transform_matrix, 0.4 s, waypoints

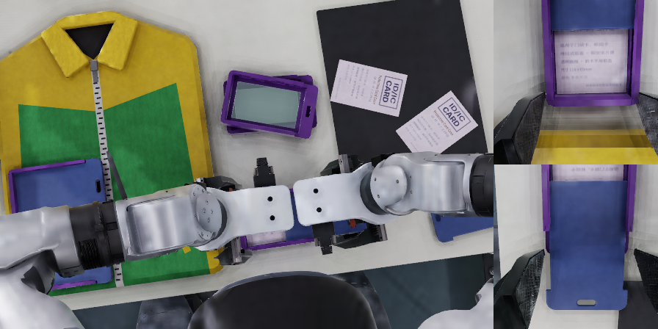R 173 -94 20, -1 40 -92, 100 2 0, 68. L 171 9 16, -1 -34 -94, -100 0 1, 66. Camera 93 17 987, 15 -2 -99, -14 -99 0
right matrix: -0.015 1.000 -0.012 0.173 0.916 0.019 0.401 -0.094 0.401 -0.005 -0.916 0.020; gripper: 0.068
left matrix: 0.002 -1.000 -0.007 0.171 -0.941 0.001 -0.339 0.009 0.339 0.007 -0.941 0.016; gripper: 0.066

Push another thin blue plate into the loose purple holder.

right matrix: -0.031 0.999 -0.009 0.173 0.920 0.032 0.390 -0.098 0.390 0.004 -0.921 0.025
left matrix: 0.002 -1.000 -0.008 0.171 -0.940 0.001 -0.340 0.009 0.340 0.008 -0.940 0.017; gripper: 0.052
